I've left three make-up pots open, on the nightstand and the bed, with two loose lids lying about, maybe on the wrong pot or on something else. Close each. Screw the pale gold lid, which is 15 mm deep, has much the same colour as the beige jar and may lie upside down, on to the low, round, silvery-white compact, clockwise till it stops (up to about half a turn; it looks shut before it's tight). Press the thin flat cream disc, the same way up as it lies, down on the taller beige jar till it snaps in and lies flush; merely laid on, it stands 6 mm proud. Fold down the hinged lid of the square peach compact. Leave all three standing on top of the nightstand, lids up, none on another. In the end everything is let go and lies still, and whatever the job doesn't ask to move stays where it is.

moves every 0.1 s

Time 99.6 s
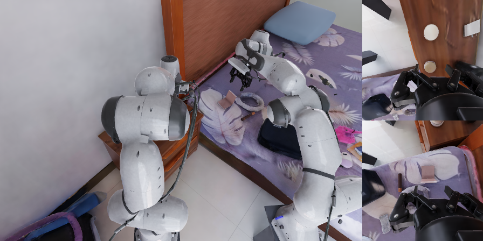C552 R584731493477596485447501585089e610654385 L488726441500600501443499582089e477606334

R494524495503498503500
R493527495504498504500
R493524494504498504500
R493514494504498504500
R493509494504498504500
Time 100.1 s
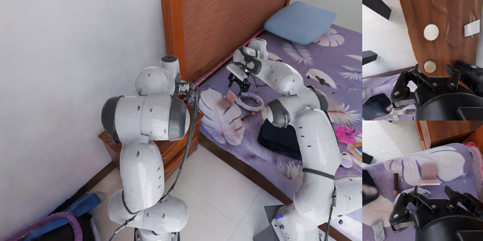C552 R583741493476596486446499584089e609654385 L488726441500600501443499582089e477606334

R493505494504498505500
R493504494503498505500
R494505494503498505500
R494505494503499505500
R493506494504499505500
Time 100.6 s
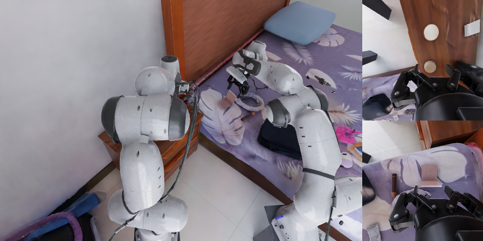C552 R582744492475596487445497583089e609653384 L488726441500600501443499582089e477606334

R494504495503499505500
R494501495503499504500
R495499495503499504500
R495497496503499504500
R495497496503499504500
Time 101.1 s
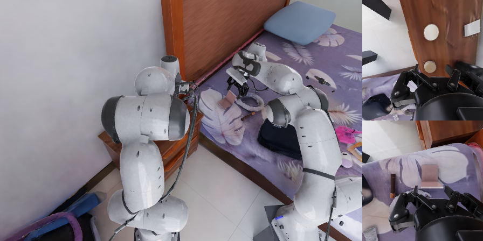C552 R582746492474596487445496583089e608652384 L488726441500600501443499582089e477606334

R495496497503499504500
R495497497503499503500
R497499494
R500504491
R503509490
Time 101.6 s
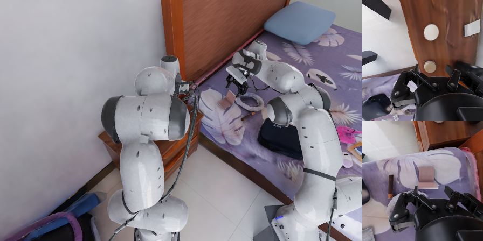C552 R579742493472595491444491582089e608649383 L488726441500600501443499582089e477606334

R504511492
R504510495
R503505499
R501501501
R500499502
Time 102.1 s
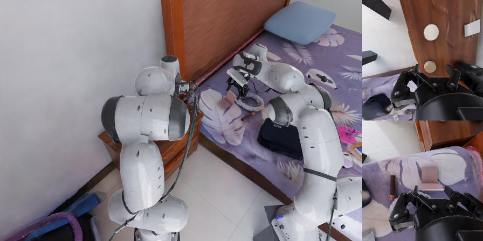C552 R580745490472595489444493582089e608648382 L488726441500600501443499582089e477606334

R500499502
R500499502
R500499502
R499499502
R499499502
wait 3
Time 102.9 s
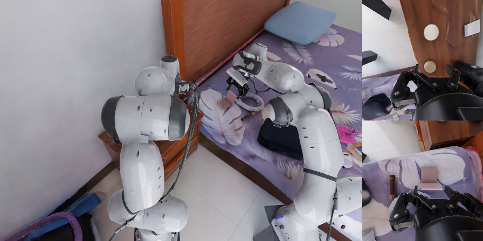C552 R580744491472595490444492582089e608648382 L488726441500600501443499582089e477606334

hold
hold
R500502500499500501460 L497499497
R500502500499500501460 L495499495500499500500
R500502500499500501460 L489497489500497500500
R501502500499500500460 L482495483500495500500
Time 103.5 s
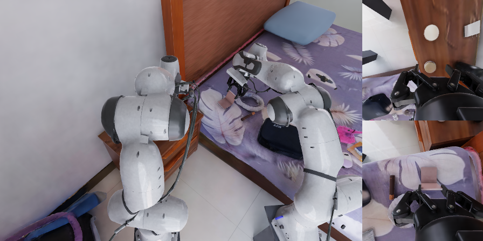C552 R580744491472595490444492582069e608648382 L487726440500600501442500582089e477606333

R501502500499500500460 L476493476500494500500
R501502500499500500460 L473492472500494500500
R500501499502500497460 L473491470500493500500
R498500498504501494490 L474491469500493500500
R496499496508501489490 L474491469500493500500
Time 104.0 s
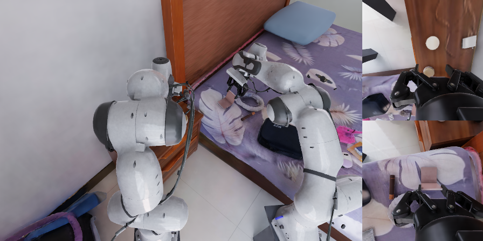C552 R580744491473596490444492582068e607648382 L479723433501600500435500576089e475603327

R494498494511502484490 L474492469501494500500
R493498490513502480490 L474492469501494501500
R493498487514503479490 L474492469501494501500
R494499484515503479490 L474492470501494501500
R497499483515503479490 L474492470501494501500
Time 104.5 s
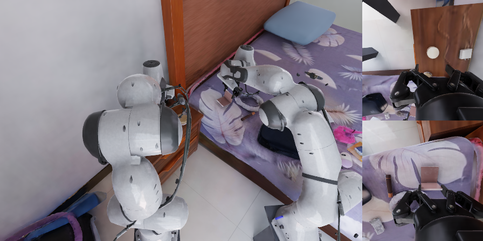C552 R576744492495600506443492582068e596643376 L470721424501600500429501571089e472600318

R498500482514503479490 L474492470501494501500
R499500482514502480490 L474492470501494501500
R499501482514502480490 L474492470501494501500
R500502482514502481490 L474492470501494501500
R500503483514502481490 L474492470501494501500
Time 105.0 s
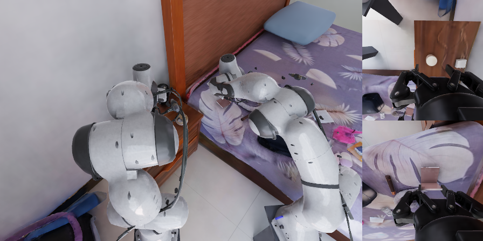C552 R573745489520596521444493583068e583640367 L462718415500600500424501565089e470599309

R500503485514501481490 L474492470501494501500
R500504489515501480490 L475492471501494501500
R499504492516501480490 L475492471501494500500
R498505494515500482490 L476492471501494500500
R497506495514500484490 L475493471501494501500
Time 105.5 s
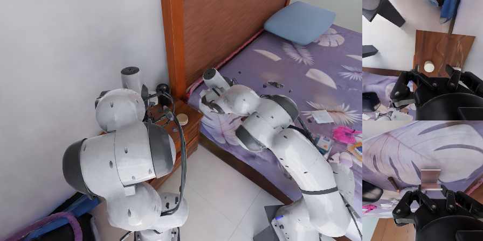C552 R571747485543584534445494583068e570644358 L453716406501600499419501558089e469598300

R496509496510499489490 L476493471501494501500
R496512496507498494490 L477493472501494501500
R496515496504498498490 L481494476501495501500
R496518497502498499490 L485495481501496501500
R497519497 L491497487
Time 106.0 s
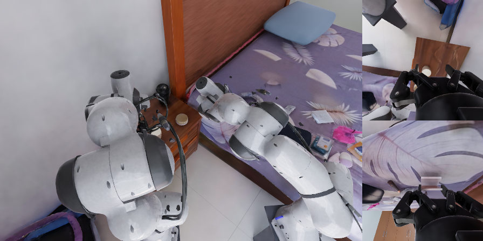C552 R568750484549578538445493583069e564649355 L446713399500600499415501552089e469598293

R496521497 L495498492
R496518498 L497500495
R497514498 L497500496
R499511499 L497500496
R499509499 L497500496
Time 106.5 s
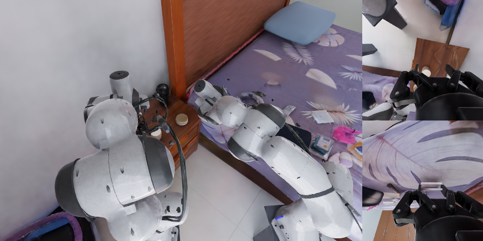C552 R568753484550577539445494583068e564652355 L445713398500600499414501552089e469598292

R499507499501498502514 L497500497
R499506499501498502514 L498500498
R500502498496497509514
R502496498491497515508
R503487497486497520500
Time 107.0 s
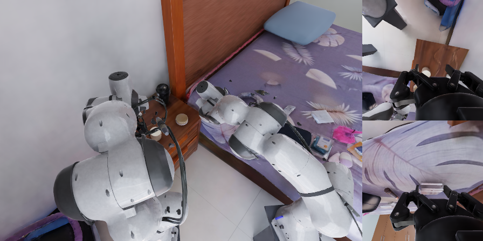C552 R568757484545581538444492583082e567651358 L444713396500600499414500552089e469598290

R502479496483497524500 L500501502
R499473494482496526500 L500501502
R496474492483496525500 L500501502
R494479489486496519500 L500501502
R493483486486496517500 L500501502
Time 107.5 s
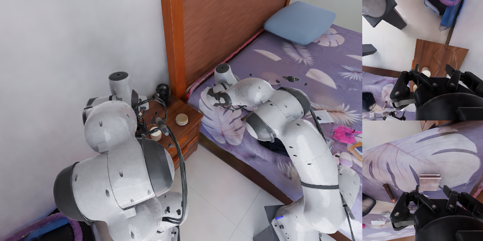C552 R570752487520595525445490583082e582640366 L444713397500600500414500552089e469598290

R491486485485496517500
R491488486486496516500
R494488489488496514500
R495488490489496512500
R494490490492496508500
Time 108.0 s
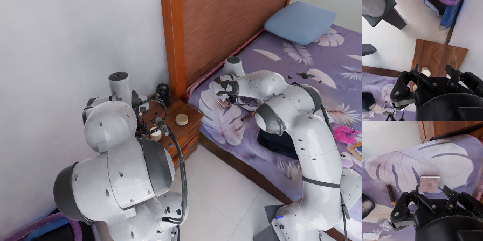C552 R570750485504599514446490583082e590638370 L444713397500600500414500552089e469598290

R492492490494497505500
R491493490495497504500
R491494489495497503500
R493494490496497503500
R496494492497498502500
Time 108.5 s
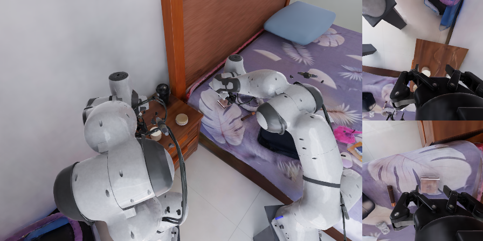C552 R568749484501599511444491583082e591637370 L444713397500600500414500552089e469598290

R499495495
R500497496
R501499498
R502501499
R502502499
R502502499
R502502499
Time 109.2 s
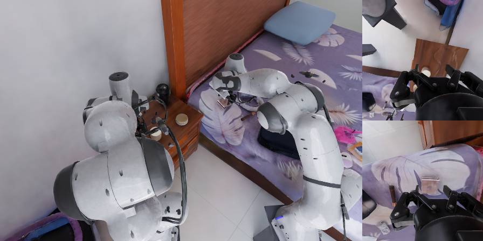C552 R568748483499600509444492582082e591636370 L445713397500600500414500552089e468598290

hold
hold
hold
hold
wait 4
R499500502501500500464
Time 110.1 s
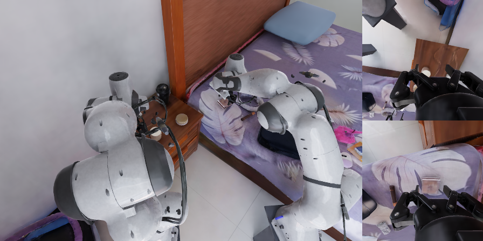C552 R568748483500600509444493582081e591636370 L444713397500600500414500552089e468598290

R499501503501500500464
R499502503501500500467
R498503504500500500477
R498510504500500500488
R498515505
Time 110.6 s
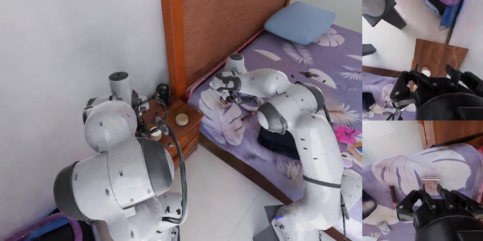C552 R568748483500600509444492582046e591637370 L444713397500600500414500552089e468598290

R498519505
R498520506
R498519507
R497517508
R496516508
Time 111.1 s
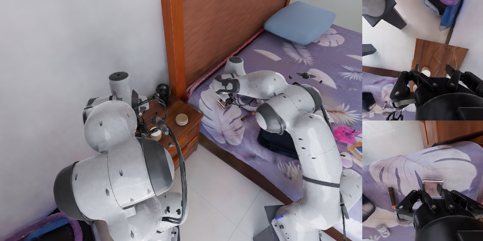C552 R569752482500600508444493583047e591638371 L444713397500600500414500552089e468598290

R496516508
R496515509
R496514509
R496512509
R495509509
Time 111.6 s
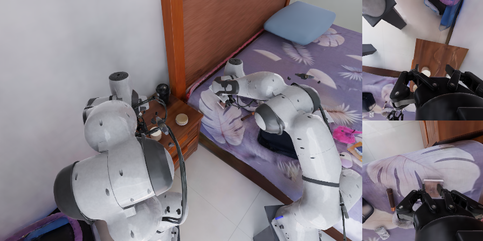C552 R569755482500600508444493583047e590640371 L444713397500600500414500552089e468598291

R495509509
R495509509
R495509509
R496509509
R496509508
R498509506
R499509504
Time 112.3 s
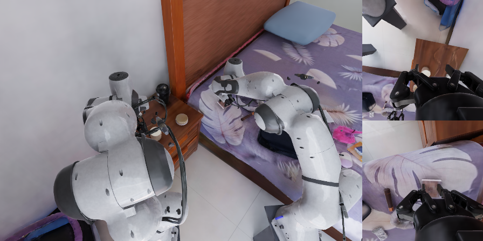C552 R568755484499600509444492582047e590640372 L444713397500600500414500552089e468598291

R499509503
R500509501
R500509500
R500509499
R500509499
R501509499
R501509499
R501509499
R501509499
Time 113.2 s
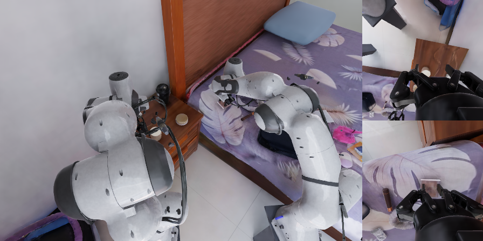C552 R568755485499600510444492582047e591641372 L444713397500600500414500552089e468598291

R501503499500500499540
R501496499500500499540
R503496501500501499540
R506495503500502500530
R509493505500503500520
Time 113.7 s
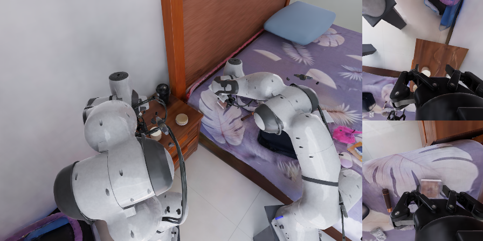C552 R568756485499600509444492583083e591642373 L444713397500600500414500552089e468598291

R511492506500503500510
R508497504
R505502503
R501506501
R500508502
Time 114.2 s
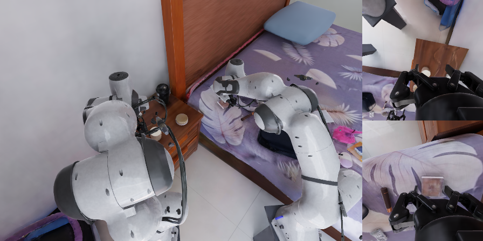C552 R571758486500600509446492584089e591643374 L444713397500600500414500552089e468598291

R499504502
R500499502
R500494502501501500460
R500491502500501500460
R500491501500501500460
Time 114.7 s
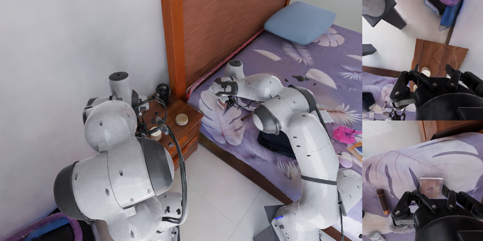C552 R570759487499599510445491583072e591645375 L444713397500600500414500552089e468598291

R503495497499501500460
R503498495499501499460
R503497495499501499460
R503497495499501499460
R503497495
R503497495
R502497495
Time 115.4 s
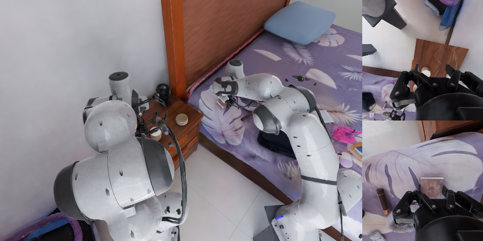C552 R570759487499600510446491584069e591645375 L444713397500600500414500552089e468598291

R502497496
R501497497
R500497499
R499497500
R499497501
